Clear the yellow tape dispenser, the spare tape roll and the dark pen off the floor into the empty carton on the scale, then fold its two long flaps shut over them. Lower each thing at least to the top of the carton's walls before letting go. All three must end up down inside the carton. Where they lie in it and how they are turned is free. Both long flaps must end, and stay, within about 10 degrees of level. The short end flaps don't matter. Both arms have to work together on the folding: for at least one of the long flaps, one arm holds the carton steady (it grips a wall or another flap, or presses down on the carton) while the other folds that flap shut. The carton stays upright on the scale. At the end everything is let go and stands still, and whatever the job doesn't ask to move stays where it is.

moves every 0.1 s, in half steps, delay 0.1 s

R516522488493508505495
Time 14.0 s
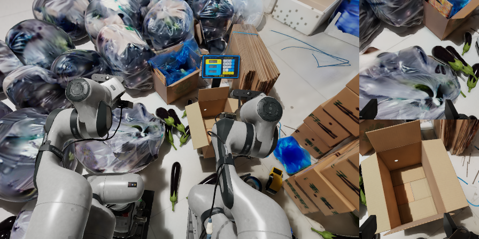C560 R568696362503589545600502490089e543644214 L439694377504588547599501489089e443643225

R531546475488518511495
R539554472485518510500
R534548476486518508494
R536548475486520508494
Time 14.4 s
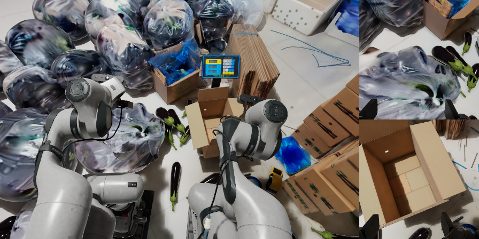C560 R573704357501593537597507479084e540642216 L439694377504588547599501489089e443643225

R537548476486520505500
R536548475486520505495
R536550475485522503495
R536546475487518502500
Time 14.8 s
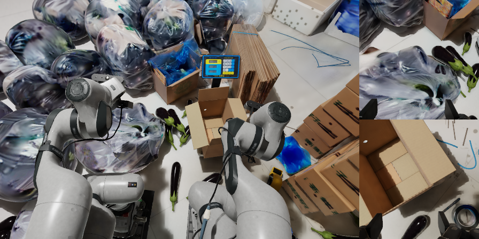C560 R580715351502596527593509463075e537637222 L439694377504588547599501489089e443643225

R536544475488518504495
R536546472487520506495
R538548471486520505500
R538546473487520506495
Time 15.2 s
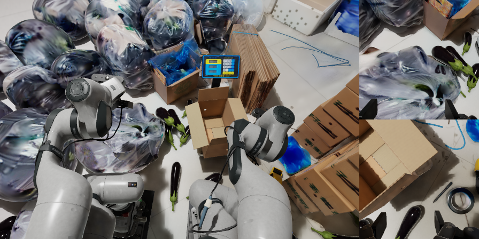C560 R588725345501599517586508449068e535631229 L439694377504588547599501489089e443643225

R536546472487520506495
R538546471489518508500
R538546471487518506495
R538548468487520509495
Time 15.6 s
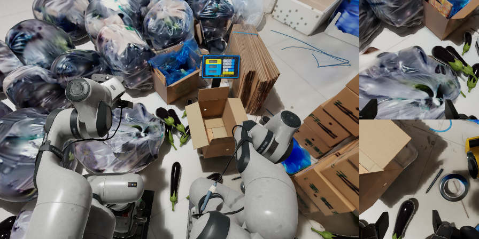C560 R595734338497600508577507437062e537625239 L439694377504588547599501489089e443643225

R540548469486518508500
R538548471487516506495
R537548469489516505495
R536548467490516507500
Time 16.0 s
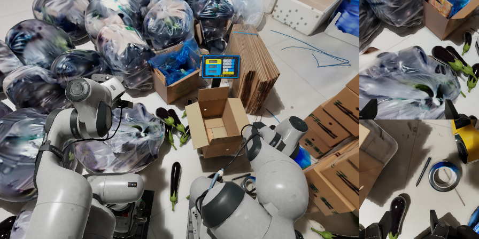C560 R602745331492600499567505426054e542619251 L439694377504588547599501489089e443643225

R537548469491512504500
R537548469491510504500
R534548469492510503500
R533550467495508503500
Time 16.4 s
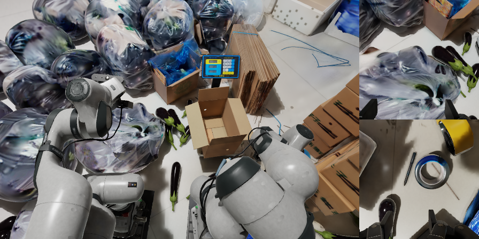C560 R609755324487599493559502420052e549617263 L439694377504588547599501489089e443643225

R532550470497504502500
R531550468498504501500
R532550470
R530552469
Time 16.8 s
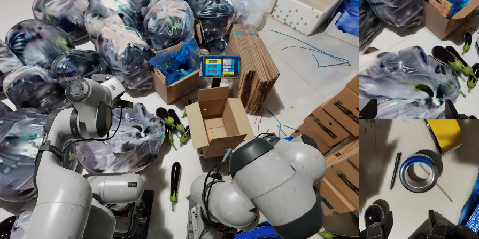C560 R616765317486599491556500417052e557616274 L439694377504588547599501489089e443643225

R531554468
R529556472
R526558474
R524560475
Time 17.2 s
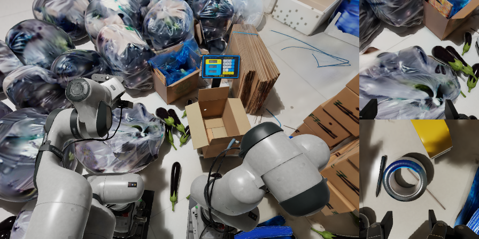C560 R621777310486599491556500417052e566618286 L439694377504588547599501489089e443643225

R517564483
R510566490
R505564494
R505540497
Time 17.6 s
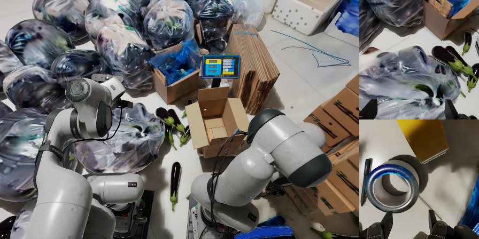C560 R624790306486598490556500417052e575624300 L439694377504588547599501489089e443643225

R502528499
R497526502
R496534498
R499532498
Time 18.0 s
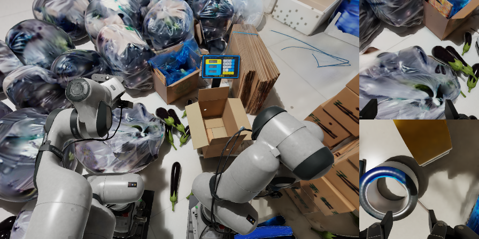C560 R623797306485599491556501417052e581629305 L439694377504588547599501489089e443643225

R498520501
R499516498
R499516498
R500516500
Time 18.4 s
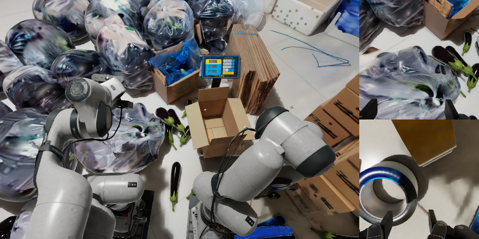C560 R623801305485599491556501417052e585632307 L439694377504588547599501489089e443643225

R498516501
R500514500
R500508500
hold
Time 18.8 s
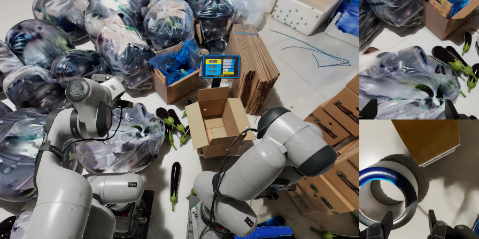C560 R622804305486599491556500417052e587634308 L439694377504588547599501489089e443643225

hold
hold
R505522507
R510544510
R509558506
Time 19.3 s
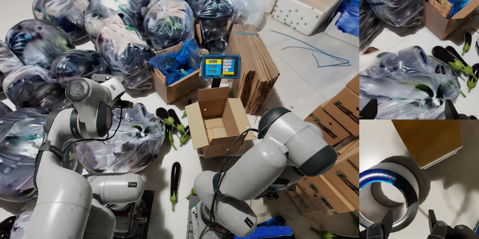C560 R623806306486599491556501417053e589636309 L439694377504588547599501489089e443643225

R506552501
R501534502
R501528502
R501518502498500501460
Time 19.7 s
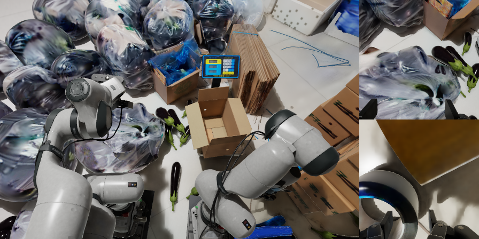C560 R624815306485599491556501417053e597644312 L439694377504588547599501489089e443643225

R502508499497500500460
R501498502499500498460
R498498501500500500462
R499500498500500500472
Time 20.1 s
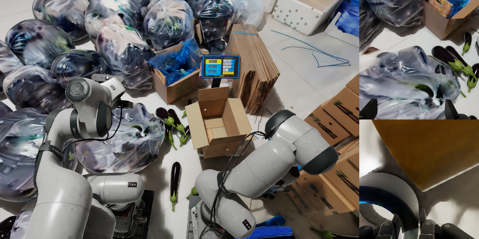C560 R624817306486598490556500417026e598646313 L439694377504588547599501489089e443643225

R499500498500500500478
R500500500500500500478
R500500500500500500478
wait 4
R500488500
R500476500
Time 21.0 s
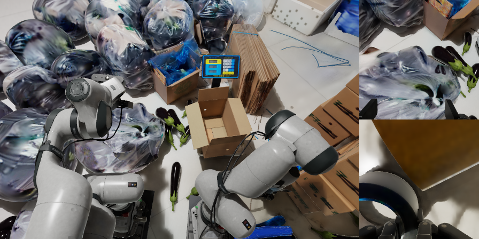C560 R624817306486598490556500417022e597644312 L439694377504588547599501489089e443643225

R500434500
R498404501
R494386502
R494392499
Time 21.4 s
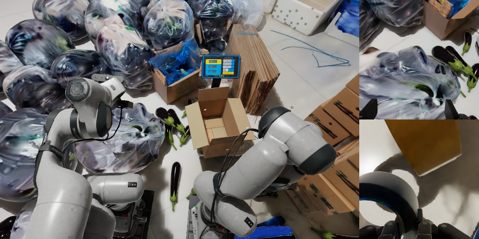C560 R624803306486599491556500417022e588635309 L439694377504588547599501489089e443643225

R499442496
R499482498
R500508497
R502504503
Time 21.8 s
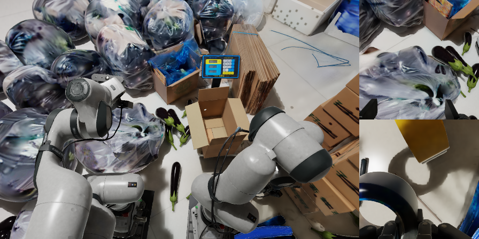C560 R623792306486598490556500417022e577626302 L439694377504588547599501489089e443643225

R502498506
hold
hold
hold
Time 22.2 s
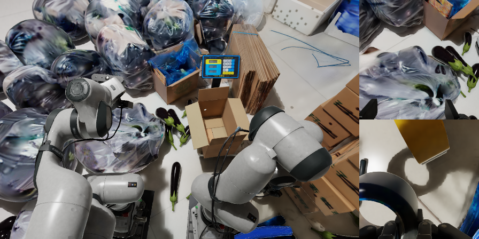C560 R624792306486598490556500417022e576625301 L439694377504588547599501489089e443643225

hold
R500452514
R501406529
R495380548
R494392546
R500408552
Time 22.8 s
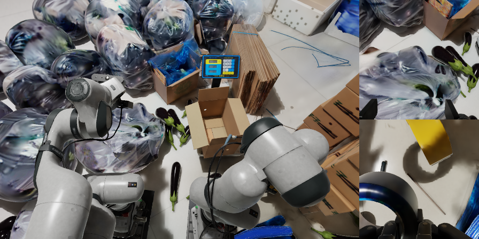C560 R624774314486599492556501417022e566618286 L439694377504588547599501489089e443643225

R500408562
R500408562
R500410562
R499410564
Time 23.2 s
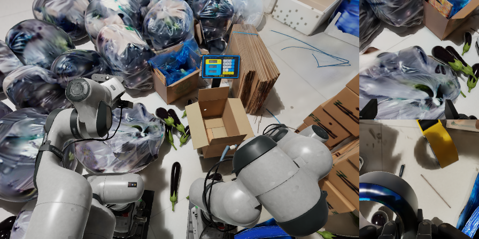C560 R623755327486599491556501417022e559616273 L439694377504588547599501489089e443643225

R496408567
R493408569500504500490
R491410570500506497490
R485418569502508496490
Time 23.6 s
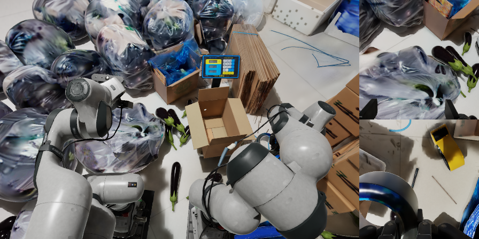C560 R622735341486599491555501417022e556616270 L439694377504588547599501489089e443643225

R480426568502508496490
R465438569504512492490
R456444573506518488490
R446468563506518488490
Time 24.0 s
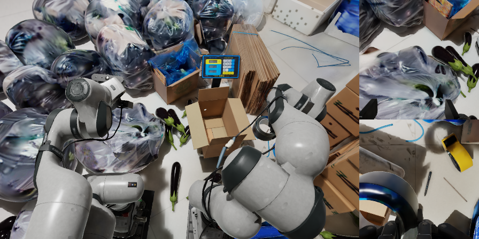C560 R616720356490599495549501413022e554616269 L439694377504588547599501489089e443643225

R451488549504518492490
R455502544503518493490
R452508546503516493490
R448516541501516494490
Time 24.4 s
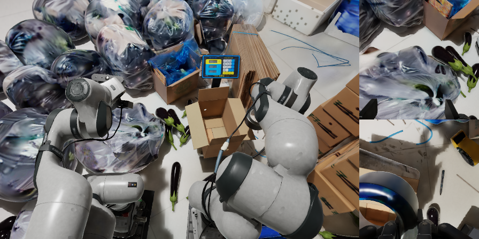C560 R606717367495600499537501407022e551616268 L439694377504588547599501489089e443643225

R449524536502516496490
R452528536502516496490
R449530536499514496490
R448534534499512496490
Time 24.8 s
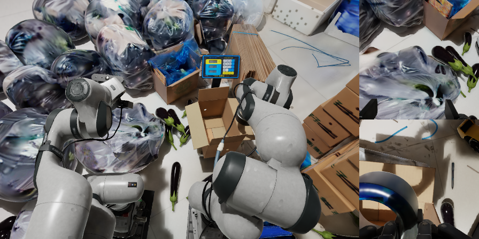C560 R594722375498600500527501404022e550616270 L439694377504588547599501489089e443643225

R451534537500510497490
R453536534502508499490
R453536534500508497490
R453538534500506497490
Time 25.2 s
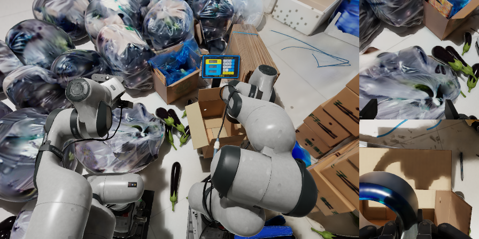C560 R583729381499600500521500402022e550615276 L439694377504588547599501489089e443643225

R453540534
R454540532
R455544534
R455544534500504500490
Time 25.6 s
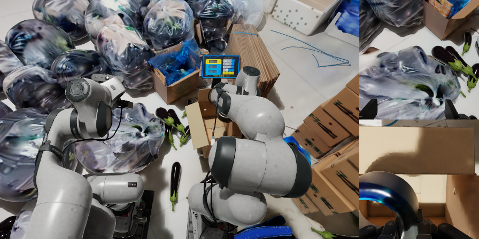C560 R573738388500600500519500402022e550616284 L439694377504588547599501489089e443643225

R457546533
R464552528
R469558525
R472560522
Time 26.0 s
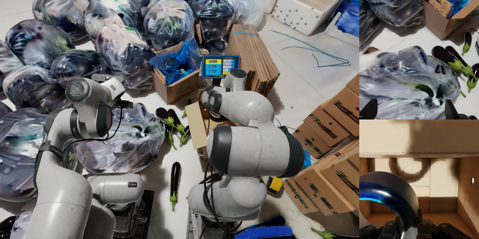C560 R564748393499600499518499402022e550618294 L439694377504588547599501489089e443643225

R475564520
R478564518
R484566516
R486568515
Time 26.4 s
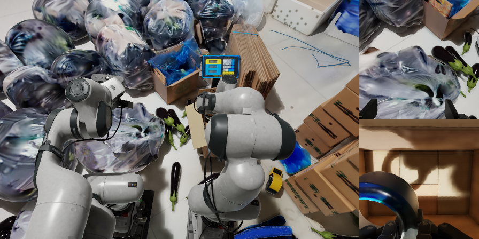C560 R559761396500600499518499402022e550621305 L439694377504588547599501489089e443643225

R486568512
R490566510
R494566509
R496568508
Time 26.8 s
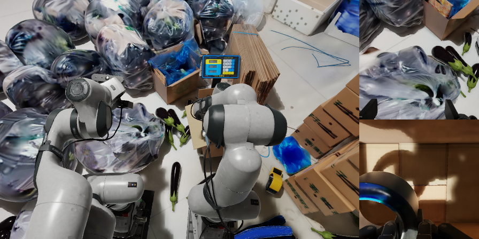C560 R557775398500600499518499402022e550626316 L439694377504588547599501489089e443643225

R497556507
R497542507
R496530505
R497526502
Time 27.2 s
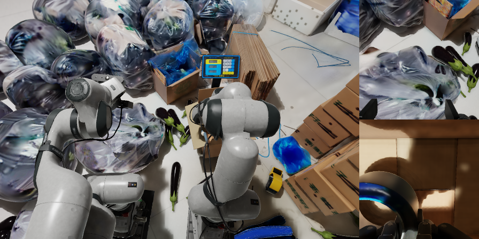C560 R556786398500600499518499402022e550631324 L439694377504588547599501489089e443643225

R498524504
R501510504502500499516
R500502503502500499516
R500500500502500499516
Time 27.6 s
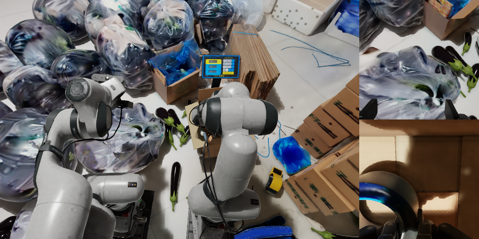C560 R556790399500600500518500402023e550633327 L439694377504588547599501489089e443643225

R500502500500500500515
R502502499500500500505
hold
hold
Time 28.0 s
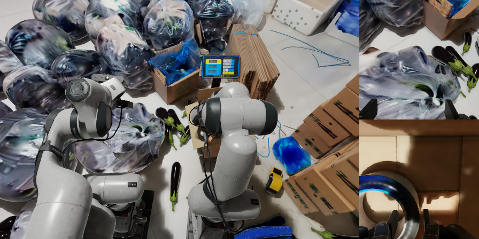C560 R556789399500600500518500402039e550632325 L439694377504588547599501489089e443643225

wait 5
R500456500
R500412500
R498380494
R499386491
R499400496
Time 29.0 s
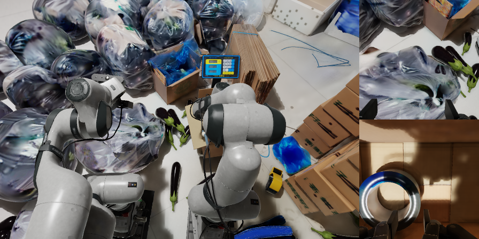C560 R556772399500600501518501402039e549625314 L439694377504588547599501489089e443643225

R500398497
R499392496
R498392494
R498394497
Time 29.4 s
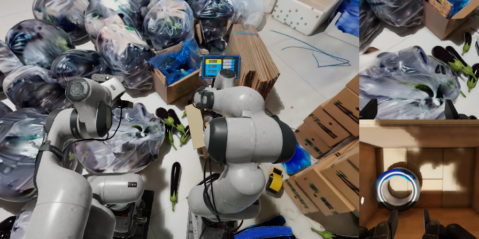C560 R556750399500600501518501402039e549619299 L439694377504588547599501489089e443643225

R499394498
R498440497
R499484496
R499514498
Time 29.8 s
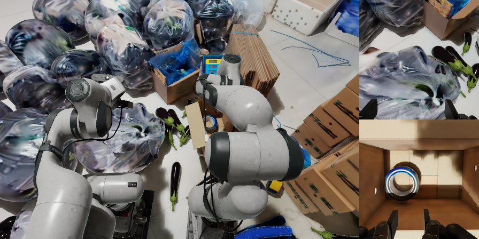C560 R556733399500600500518500402039e548616289 L439694377504588547599501489089e443643225

R498504501
R497496500
R499496498
hold
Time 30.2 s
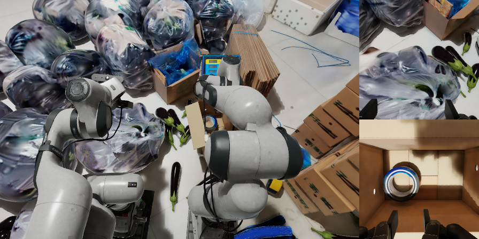C560 R556734399500600500518500402039e548617290 L439694377504588547599501489089e443643225

hold
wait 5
R521466488
R544430476
R563436465499496498500
